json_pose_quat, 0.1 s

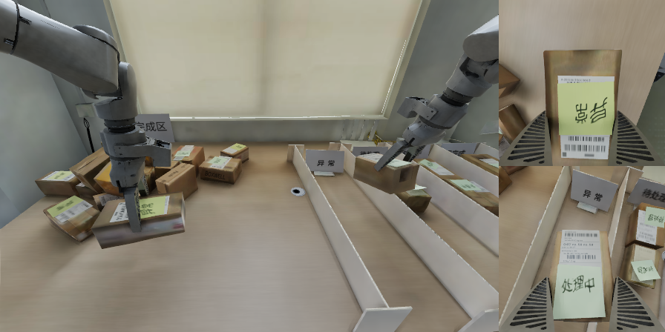R 626 -459 257, 31 9 -95, 30 -95 0, 111. L 459 319 209, -2 9 -100, -97 -24 0, 114. Base. Camera 43 26 595, 86 -1 -51, -1 -100 0
{"right": {"position": [0.626, -0.459, 0.257], "rotation": [0.022, -0.975, -0.149, -0.161], "gripper": 0.111}, "left": {"position": [0.459, 0.319, 0.209], "rotation": [0.030, -0.788, 0.614, 0.036], "gripper": 0.114}, "base": [0.000, 0.000, 0.000]}

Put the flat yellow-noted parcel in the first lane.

{"right": {"rotation": [0.023, -0.975, -0.149, -0.162], "gripper": 0.074}, "left": {"rotation": [0.029, -0.787, 0.615, 0.035], "gripper": 0.107}, "base": [-0.002, -0.010, -0.010]}
